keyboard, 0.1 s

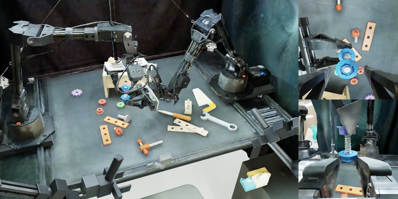R -96 676 875, -86 -21 -46, -47 1 88, 23. L -94 621 882, -9 100 -1, -90 -9 -42, 51. Camera 831, 0 61 79, 100 0 0

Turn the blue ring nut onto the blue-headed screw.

R> x9 L> a1 i1 q13
